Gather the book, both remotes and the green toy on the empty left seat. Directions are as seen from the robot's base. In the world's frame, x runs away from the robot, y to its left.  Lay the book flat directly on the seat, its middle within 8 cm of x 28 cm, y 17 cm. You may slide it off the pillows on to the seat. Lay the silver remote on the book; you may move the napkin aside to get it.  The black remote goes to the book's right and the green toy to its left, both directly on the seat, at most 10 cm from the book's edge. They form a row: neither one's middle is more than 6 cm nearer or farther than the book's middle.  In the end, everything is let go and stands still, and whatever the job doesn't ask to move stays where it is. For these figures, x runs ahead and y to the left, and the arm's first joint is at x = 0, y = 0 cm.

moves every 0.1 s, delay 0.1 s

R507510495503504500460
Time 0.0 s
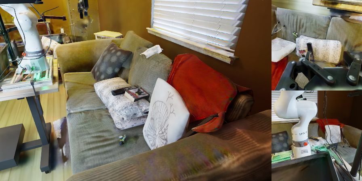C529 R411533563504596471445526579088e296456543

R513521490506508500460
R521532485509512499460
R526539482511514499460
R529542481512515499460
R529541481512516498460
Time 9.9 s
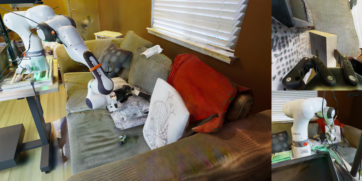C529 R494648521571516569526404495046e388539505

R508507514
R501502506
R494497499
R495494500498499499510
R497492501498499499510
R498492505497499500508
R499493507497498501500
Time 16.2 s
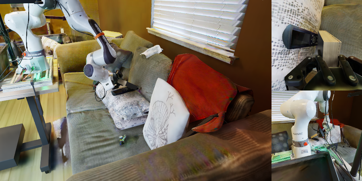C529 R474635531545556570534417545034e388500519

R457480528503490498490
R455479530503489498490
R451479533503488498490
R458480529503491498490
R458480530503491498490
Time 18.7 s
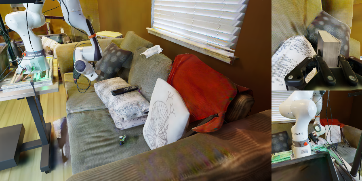C529 R412635578499549587510413549034e385488529

R463507531502490499490
R459509534502489499490
R465507528502491498490
R464507529502491498490
R463507530503491498490
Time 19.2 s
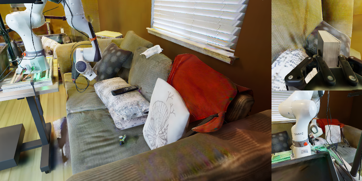C529 R401640587489548587506413549034e388491533

R461508534503490499490
R467506529503492499490
R466507530502492499490
R464507531502492498490
R461508534503491498490
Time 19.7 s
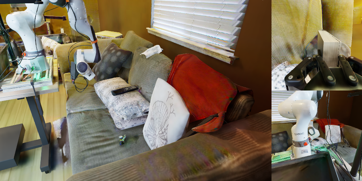C529 R392643596480547586502412548034e391495536

R467506529503493498490
R466507530503493499490
R465507531503492499490
R462508534503492499490
R469506529503493499490
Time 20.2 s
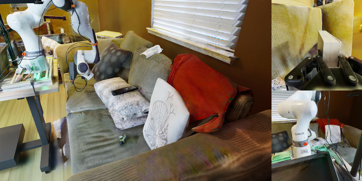C529 R381647606470545584497412547034e395500541

R468509530503493499490
R468512530503493498490
R466515533503492498490
R472513528503494499490
R476521525503495499490
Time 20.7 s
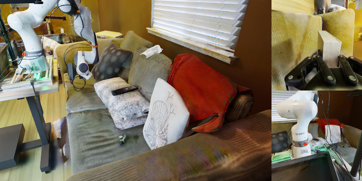C529 R370652616461544581493411545034e398506547

R480529523503495499490
R481537522503496499490
R484530519503497499490
R486535516503498499490
R490538514503498499490
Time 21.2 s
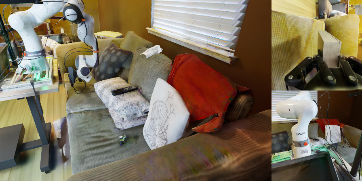C529 R363664622456544578490411544034e401519553

R492543513503498499490
R493535510503498499490
R492529507503498499490
R492522505503498499490
R493516503503499499490
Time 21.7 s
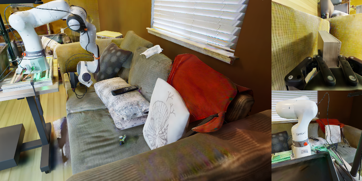C529 R363677625455543578490411544034e402532556

R493512502503499499490
R493508502503499499490
R492504502503498499490
R490498506497498497540
R488493509490498495540
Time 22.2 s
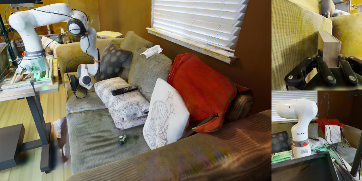C529 R363682625456544578489411545034e402537557

R489498506488498494540
R489501501489497494540
R491505493488496494538
R494509488488497493529
R496509487487497492521
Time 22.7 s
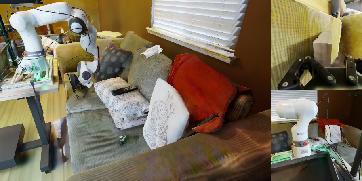C529 R363687625458559569483420558076e402535562

R496508487486497492512
R496505489487497492500
R496503491487497493500
R496499493490497494500
R496497493491497495500
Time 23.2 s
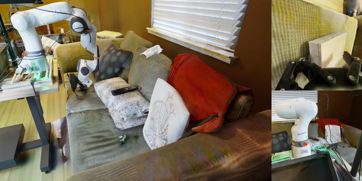C529 R364692621463573557476433570088e401534567

R498496489494497496500
R499495487497498497500
R500493484499498498500
R501492482
R500491482
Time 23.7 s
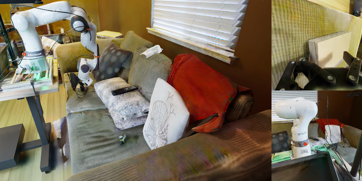C529 R366692619464576553473437573088e400533569

R500486481
R499481480
R496481485
R494481490
R492484494
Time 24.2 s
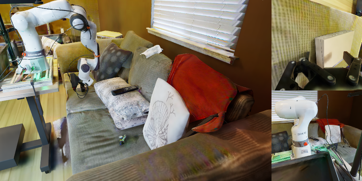C529 R368691614465578552472438574088e401530568

R491486496
R490488497
R490488497
R492489498
R496492499
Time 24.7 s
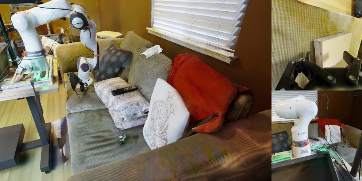C529 R367689613464577552472438573088e401528567

R499495499
R501498500
hold
R500502501
R500502501
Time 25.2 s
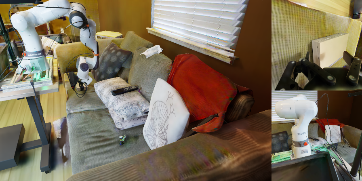C529 R366687613464576553472436572088e401527566

R500502501
R500502501
R500502501
R500502501
R500502501
R500502501
R500502501
R500502501
R500502501
R500502501
R500502501
R500502500
R500502500
R499502500
R499502499
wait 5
R503487497
R505473495499500500500
R508451491498500500500
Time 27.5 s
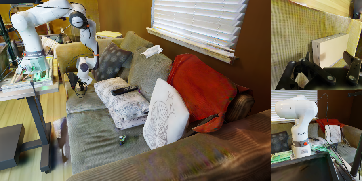C529 R366687613464576553472436572088e400524566

R509430488
R513416484497499499500
R508429487
R508426486
R515430480498498500500
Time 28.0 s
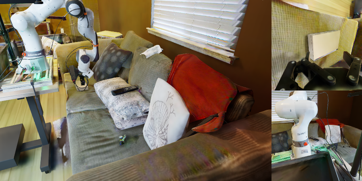C529 R372671610465579550470440574088e396508566

R525430474496498500500
R534441470495498499500
R536452470495498498500
R533463471494498498500
R518475480496498500500
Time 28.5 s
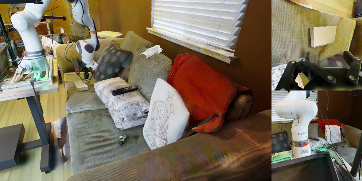C529 R387652600466583545465445576088e387488564

R519481481495498500500
R522485480495497500500
R530487477494497499500
R525488484496498500500
R528488484496498499500
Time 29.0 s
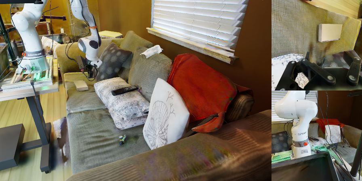C529 R395649593467586539461450577088e384483564

R531488482495498499500
R536488479495498499500
R528489485496499500500
R529489484496498499500
R530490482495498499500
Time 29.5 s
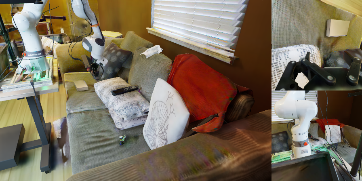C529 R409647586468589533457456579088e383482565

R535489479494497499500
R527491484496498500500
R529491484496498500500
R531492482495498500500
R536493478494498499500
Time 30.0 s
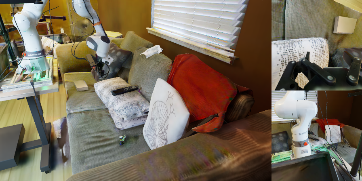C529 R420644580470591528453461579088e383482565

R528496483495499500500
R529498482495498500500
R531499481495498500500
R537498477494497499500
R528499483495498500500
